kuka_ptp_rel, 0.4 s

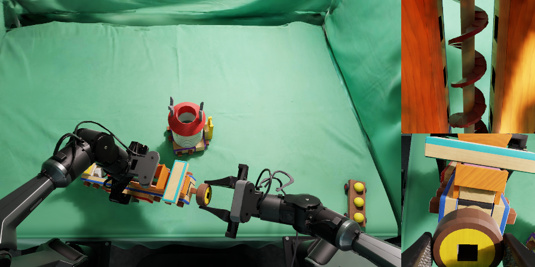R joints 43 64 -16 -60 -35 33, 133 -29 155, 25 89 -37, 97 -22 11, 51. L joints -30 82 -49 -17 59 87, 184 139 100, -10 -32 -94, -96 28 1, 95. Camera 0 0 851, 38 -2 -92, -2 -100 1

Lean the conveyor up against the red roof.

R: PTP_REL {A1 -0.39, A2 0.71, A3 0.41, A4 0.94, A5 -0.72, A6 -1.23}
R: GRIP(9.5)
L: GRIP(90.3)
